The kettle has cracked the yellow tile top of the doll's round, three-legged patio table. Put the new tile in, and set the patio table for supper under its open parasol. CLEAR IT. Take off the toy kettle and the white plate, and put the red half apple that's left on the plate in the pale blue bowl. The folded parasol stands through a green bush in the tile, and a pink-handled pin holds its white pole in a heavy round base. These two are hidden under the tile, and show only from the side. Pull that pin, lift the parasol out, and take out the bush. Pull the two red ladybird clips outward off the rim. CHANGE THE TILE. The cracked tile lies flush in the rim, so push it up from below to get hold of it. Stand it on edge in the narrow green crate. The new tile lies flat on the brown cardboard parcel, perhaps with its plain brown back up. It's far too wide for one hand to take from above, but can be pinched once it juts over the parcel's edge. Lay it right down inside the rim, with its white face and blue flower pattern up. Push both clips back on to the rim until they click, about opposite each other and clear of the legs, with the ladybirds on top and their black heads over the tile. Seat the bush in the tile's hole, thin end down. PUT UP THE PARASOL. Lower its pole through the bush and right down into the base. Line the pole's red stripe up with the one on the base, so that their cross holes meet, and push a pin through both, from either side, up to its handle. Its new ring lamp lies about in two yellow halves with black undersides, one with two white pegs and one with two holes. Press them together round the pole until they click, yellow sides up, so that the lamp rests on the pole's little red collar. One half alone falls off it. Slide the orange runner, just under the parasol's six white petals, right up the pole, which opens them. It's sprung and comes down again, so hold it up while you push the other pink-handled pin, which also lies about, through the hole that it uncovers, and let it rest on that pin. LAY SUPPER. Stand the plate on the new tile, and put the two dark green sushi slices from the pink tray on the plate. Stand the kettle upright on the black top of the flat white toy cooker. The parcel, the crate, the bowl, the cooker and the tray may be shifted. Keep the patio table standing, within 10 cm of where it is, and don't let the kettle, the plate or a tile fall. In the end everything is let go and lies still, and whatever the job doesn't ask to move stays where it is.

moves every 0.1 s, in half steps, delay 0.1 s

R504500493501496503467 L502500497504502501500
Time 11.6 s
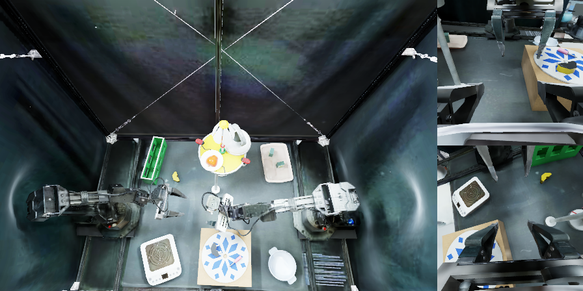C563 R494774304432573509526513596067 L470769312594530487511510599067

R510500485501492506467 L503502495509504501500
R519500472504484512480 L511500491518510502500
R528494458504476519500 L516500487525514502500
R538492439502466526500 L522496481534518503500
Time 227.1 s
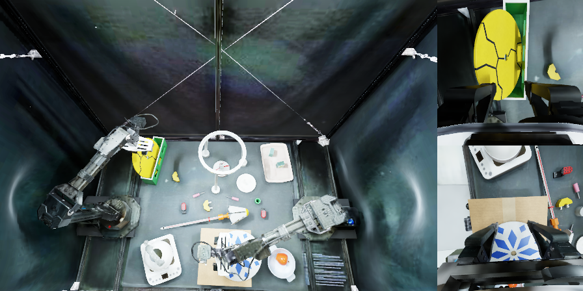C563 R501781265459591503505499600067 L419753369502599517401499516035

R499482494 L503488502
R499480494 L503488502
R499486494 L503490502
R499488494 L502490501
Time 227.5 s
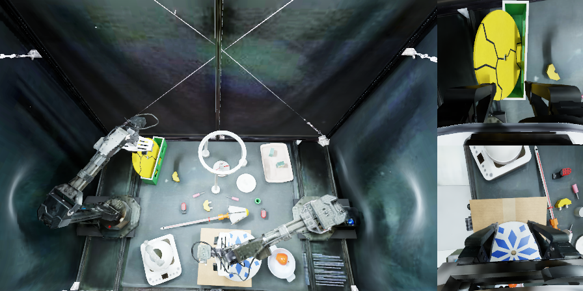C563 R500780265459591503505499600067 L419753369502599517401499516035

R499488494 L502490501
R499488494 L503490502
R499490494 L503492502
R501490496 L503492502
R501492496 L502492501
R501494496 L503490502
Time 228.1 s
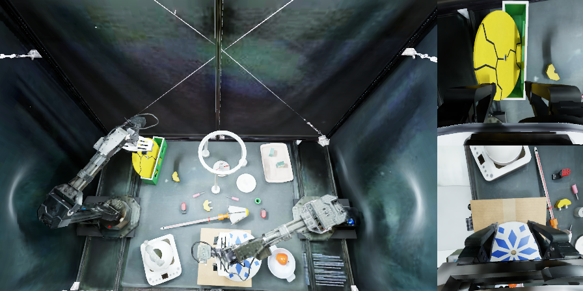C563 R500779265458591503505499600067 L419753369502599517401499516035

R501494496 L502492501
R502496494 L502492501
R501496496 L503490502
R502494494 L502492501
R501494496 L503492502
R501494496 L502492501
R501494496 L502492501
R501494496 L502492501
R501494496 L502492501
R501494496 L502492501
R501496496 L502492501
R501496496 L502492501
R507496497497498498463 L509494504507504497464
R512494501493498496463 L517496504509506494464
R524496507482496491477 L537504510515512488479
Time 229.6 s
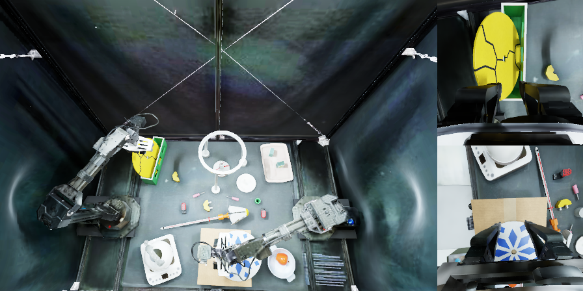C563 R501779264459591501504501600045 L420752369503598519401500517011

R533500512474496488495 L550514512520516484500
R542502520465500484500 L566520513525520481500
R546504521459500485500 L577522515529522478500
R533504512472502488500 L552516508520516484500
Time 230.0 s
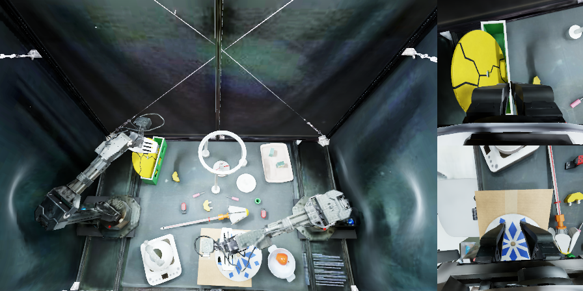C563 R506778265466593485500516599031 L430754372515594531404507527000

R534504510469502489500 L552516508520514484500
R546506507463500487500 L563520510523516479500
R553504511454500489500 L578524513530522477500
R554504517452504490500 L582528511530524477500
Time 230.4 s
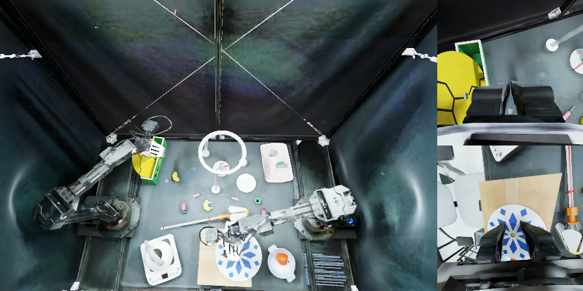C563 R513777267471589466500536593031 L440757374530586541408513538000

R553504514451506491500 L578526509530522477500
R554502509452506492500 L578528506530522477500
R555504508451506494500 L577524500531524475500
R555504508450506496500 L574522497529524474500
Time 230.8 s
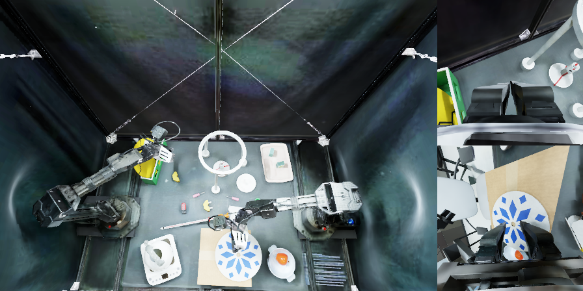C563 R521777270473577442502560580031 L454760376548571551417518553000

R553504507451508498500 L571520494529522474500
R552504505450510500500 L569520490529522474500
R552504505450512500500 L568518485529524474500
R553508504450514500500 L564518480529524474500
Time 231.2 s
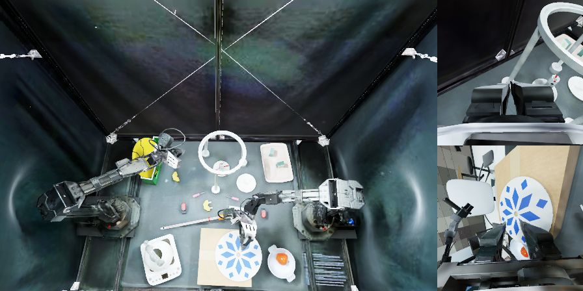C563 R530777271469558424503580560031 L467762375566552555429520567000

R552508505453518502500 L558514478529518471500
R552508505452520504500 L554512476527516470500
R550508507453522505500 L550508471529518471500
R550508507453524505500 L544510469528520473500
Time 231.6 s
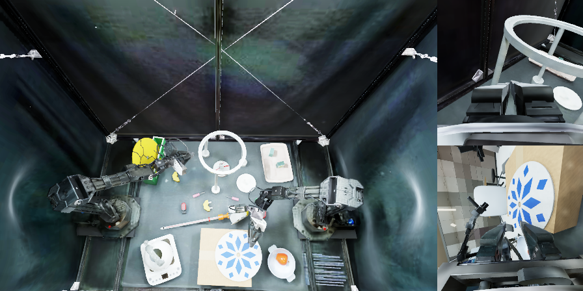C563 R538776272459534415501593537031 L478764372580529553441518579000

R550508507456528505500 L542506466530520472500
R550510507457530503500 L537504462530520472500
R548514508463534502500 L529502464524518478500
R544516510464538500500 L520500470518514481500
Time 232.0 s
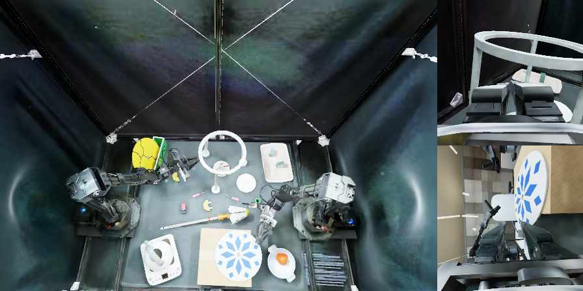C563 R546777273445511417498599514031 L486764367589505546454511588000

R539524509471540497500 L515500477516510484500
R534532510474540492500 L515498477516510484500
R524536511483536489500 L514498476516510484500
R517526507489522491500 L508498484509508489500
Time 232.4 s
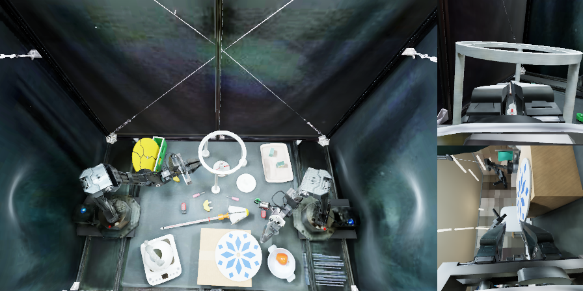C563 R551780276427498431497600501031 L490764363591492540461507592000

R516514498494508491500 L504496491506504494500
R515506496496502492500 L499498497
R514504493496500492500
R514504493496500492500
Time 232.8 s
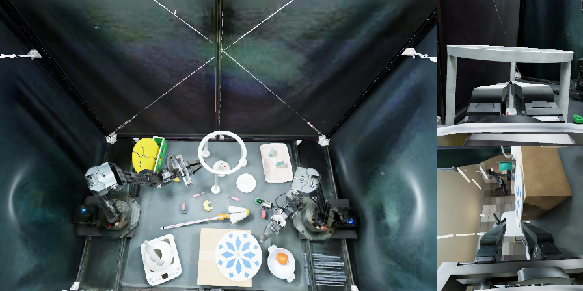C563 R551782277423498436498600499031 L491764361592488537464505593000

R514504493494500494500
R514502493494500494500 L497496501
R516502491494500494500
R514504493496500492500
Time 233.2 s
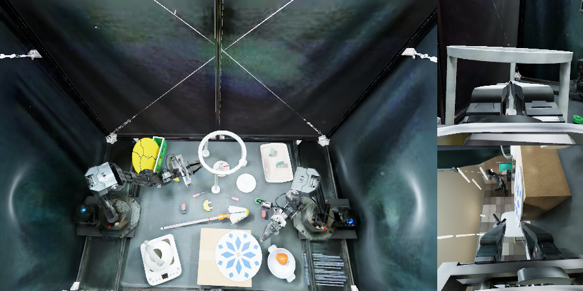C563 R551782277423498436498600499031 L491763361592487537464505593000

R517504489496498492500
R516504491494500494500
R516502491494500494500
R517502492494500494500
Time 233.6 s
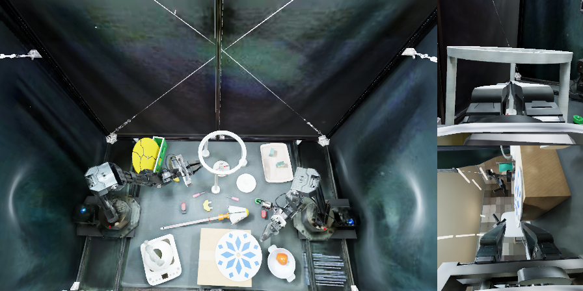C563 R550782277423498437498600499031 L491763361592487537464504593000

R518504491496498492500
R516504491497498493500
R516504494497500493500
R516502494496500495500
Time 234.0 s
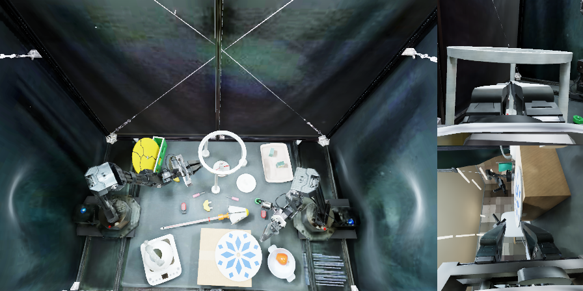C563 R551782277423498436499600499031 L491763361592487537464504593000

R516502494494500494500
R514502493494500494500
R514502493494500494500
R516502494494500494500
R516504494496500492500
R514504493497500493500
R514504493496500492500
R514502493494500494500
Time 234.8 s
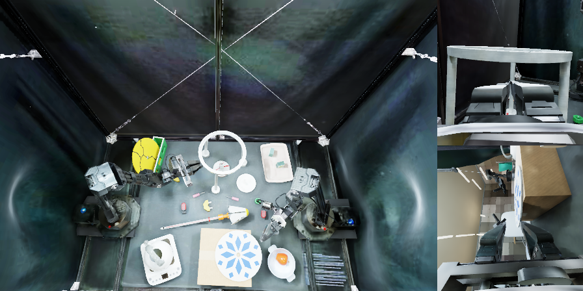C563 R551782277423498436498600499031 L490763361592487537464504593000

R516502494494500494500
R516502494494500494500
R516504494496500492500
R516504494496500492500
R516504494496500492500
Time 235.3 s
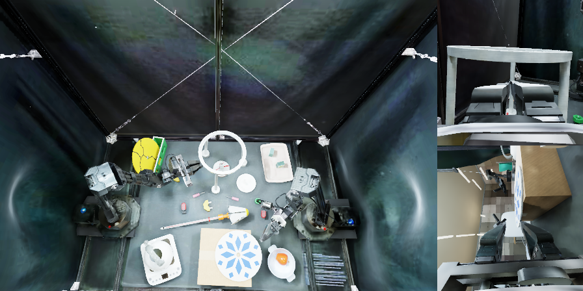C563 R551782277423498436498600499031 L490763361592487537464504593000

R514502493494500494500
R514502493494500494500
R513502494494500494500
R514504493496500495500
R514502493496500495500
R514504493496500492500
R514504493496500492500
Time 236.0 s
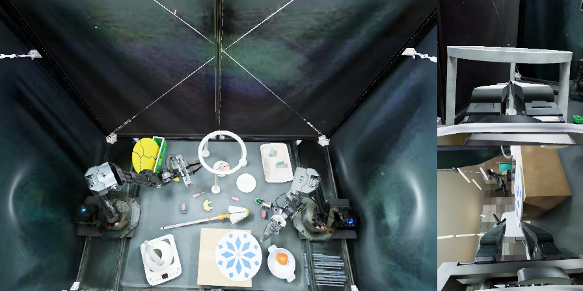C563 R551782277423498436498600499031 L490763361592487537464504593000

R517504492496500492500
R514504493494498494500
R516502491494498494500
R513502494496500495500
R513504494496500492500
R513504494494500494500
R513504494496500495500
R513502494494500494500
R513504494497500493500
R513504494497500493500
R513502494496500495500
R513502494494500494500
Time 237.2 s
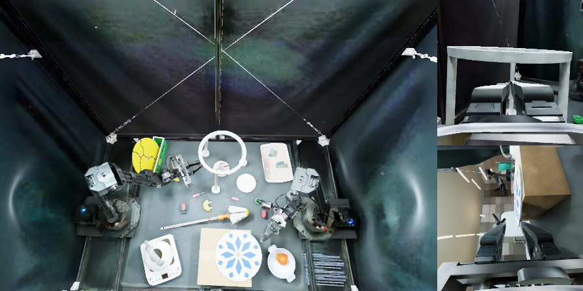C563 R551782277423499436499600499031 L490763361592487537464504593000

R513500494494500494500
R513500494494500494500
R513502494496500495500
R513502494496500495500
R513502494496500495500
R513502494496500495500
R513502494496500495500
R513502494496500495500
R513502494496500495500
R513502494496500495500
R513502494496500495500
R512500496496500495500
R513502494496500495500
R512502496496500495500
R512502496496500495500
R512502496496502495500
R513502494496500495500
R513500494496500495500
R513502494496500495500
R513502494496500495500
R512502496496500495500
R512502496496502495500
R512502496496502495500
R512502496494500494500
R514502493496500495500
R513504494496500495500
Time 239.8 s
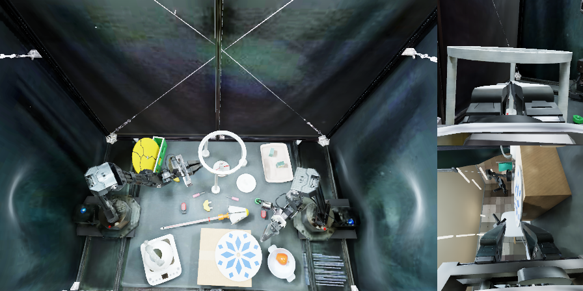C563 R551782277423498436498600499031 L490763361592487537464504593000

R513504494496500495500
R514508493496500492500
R514514493494500491500
R513524492493498488500
R512530489494496487500
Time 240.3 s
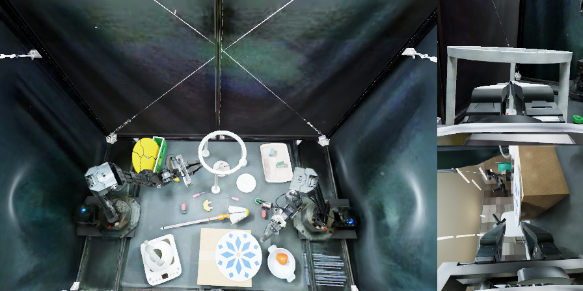C563 R551783277423499436500600498031 L490763361592487537464504593000

R503528488496498488500
R497526483497498491500
R493518478497498493500
R491510482496498495500
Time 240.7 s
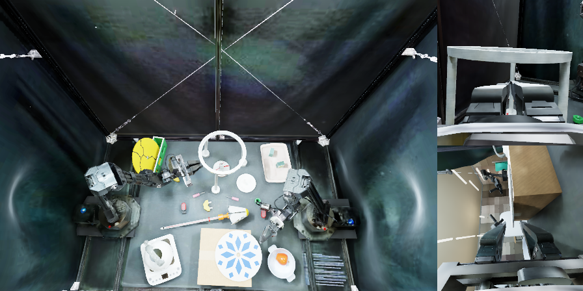C563 R550787275424501436504600498031 L490763361592487537464504593000

R491506484496500495500
R499504490497500493500
R499502490
R497502491
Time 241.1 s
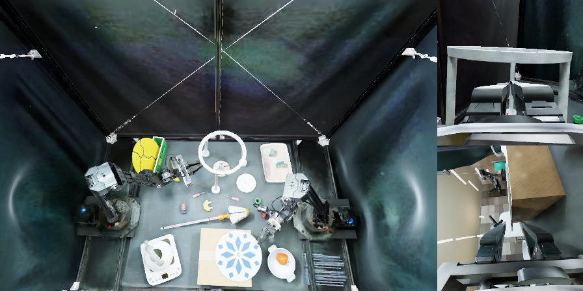C563 R547788274424502435505600498031 L490763361592487537464504593000

R496504488
R501504488
R503502492
R503502492
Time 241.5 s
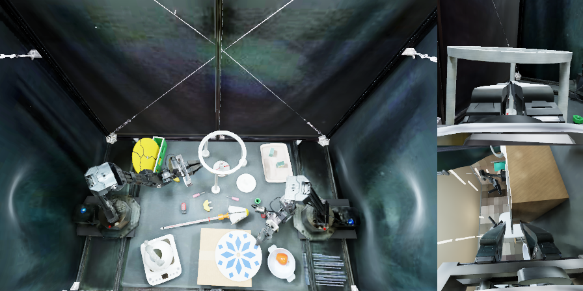C563 R545788273424502435505600498031 L490763361592487537464504593000

R504502493
R508502491
R509504494
R511502495
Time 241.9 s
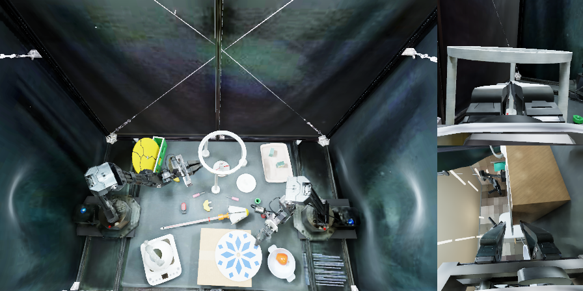C563 R544788272424502436505600498031 L490763361592487537464504593000

R511504495
R511504495
R511502495
R511504495
R511504495
R509502497
R511504495
R511502495
R511502495
R511502495
R511502495
R513504494
R511504495
R511504495
R511502495
R511504495
R512504496
R511504495
R511504495
R509504497
R512504496
R512504496498500496470 L506498502501502496500
R511502495497500498470 L511496502502502494500
R511504495498500496484 L524494507504506486500
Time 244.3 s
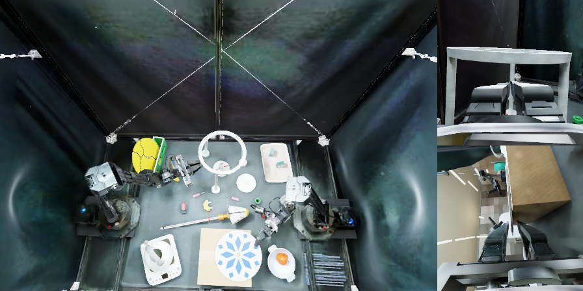C563 R544788272424502436504600497011 L491763361592486536464504593000

R511508495 L537490510507510478500
R512508496 L547490509509512472500
R513508494 L551488510511514469500
R512508496 L552486513509514468500
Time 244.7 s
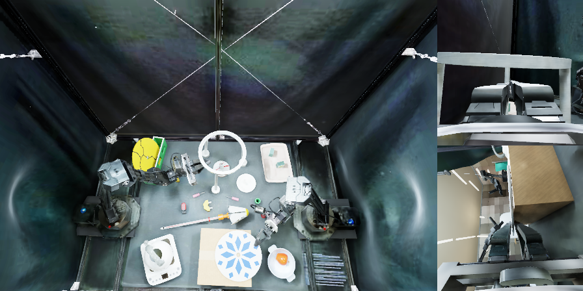C563 R544787272423501436504600497005 L497761362591472530470504595000

R513508494499500494496 L552486513510516466500
R511506498 L552486508512516467500
R508502498499500497496 L553486507512516467500
R509494497 L547484505510514471500
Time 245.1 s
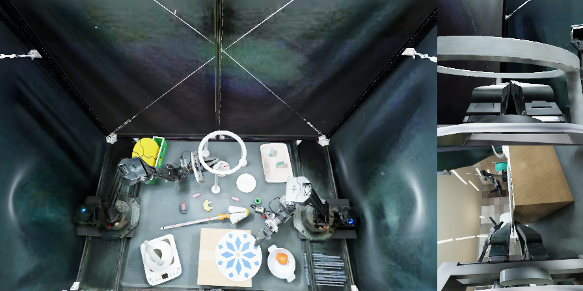C563 R544787272423501436503600498005 L507759363586453519480503598000

R508486496 L541482503507514471500
R505476496 L531478501506510477500
R503468495 L523472501505506482500
R498460499498500499497 L517462497503504485500
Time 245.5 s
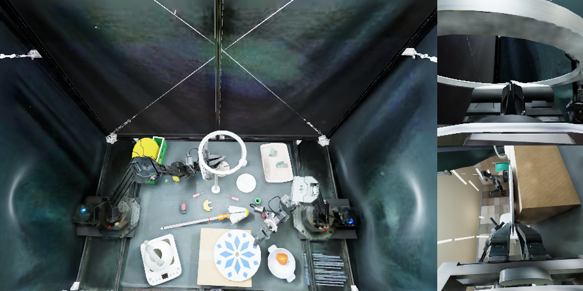C563 R542784273423501436503600498005 L513756365579439512486501599000

R494456508498502499497 L509454497503502485500
R486452524498506499497 L508462496503502488500
R478448543497512501497 L507466497504500491500
R483464537497510501497 L507474493502502494500
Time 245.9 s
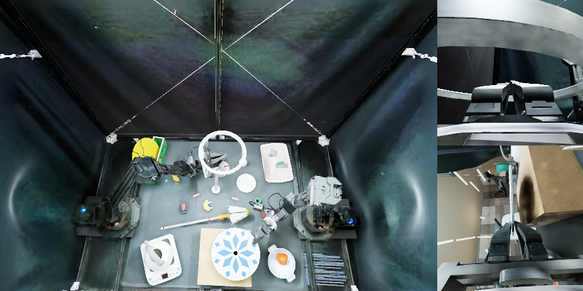C563 R539776275422501437503600498005 L515752366575434510487501599000

R482468541498512499497 L507480490
R481464547498512499497 L507484490
R477460552499514502497 L509482487
R476458558500516500497 L508484488
